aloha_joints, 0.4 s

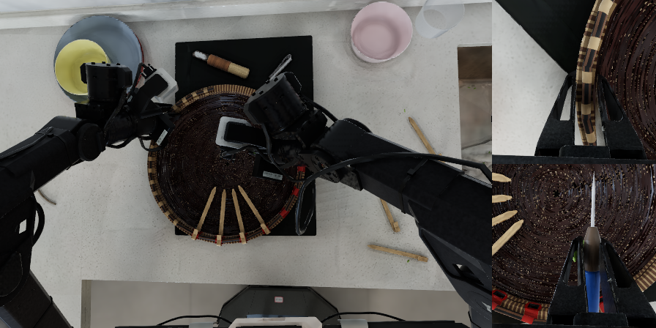R joints 40 120 -96 25 5 -36, 364 11 108, 13 48 -87, 96 -27 0, 13. L joints -13 119 -81 11 -11 34, 454 181 47, 31 -35 -88, -75 -66 0, 14. Camera 297 -26 706, 6 9 -99, -6 -99 -10
[-0.230, 2.069, -1.422, 0.191, -0.198, 0.591, 0.14, 0.705, 2.102, -1.669, 0.439, 0.079, -0.629, 0.13]

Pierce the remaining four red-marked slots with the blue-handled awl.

[-0.230, 2.069, -1.422, 0.191, -0.198, 0.591, 0.00, 0.828, 2.211, -1.822, 0.449, -0.040, -0.447, 0.00]
